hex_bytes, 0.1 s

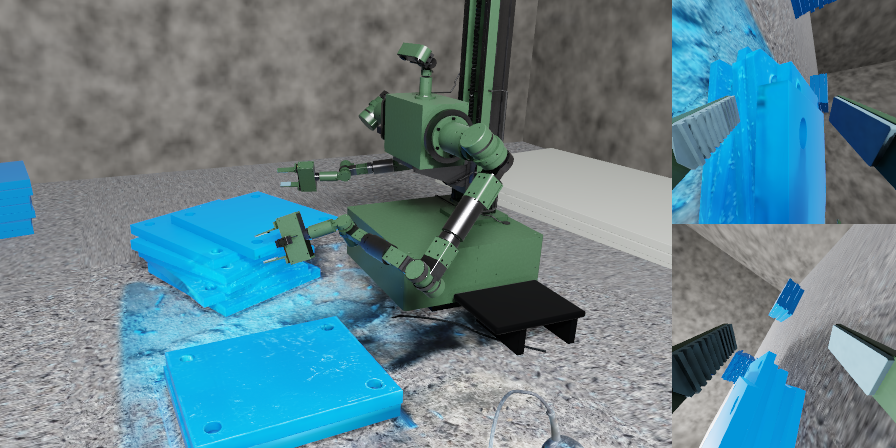R -242 709 2550, -100 4 7, 7 84 54, 86. L -232 725 1762, -90 39 20, -32 -90 30, 82. Camera 965, 0 34 94, 100 0 0

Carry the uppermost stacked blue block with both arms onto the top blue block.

7877C17A68647557890198008008008008008000C5
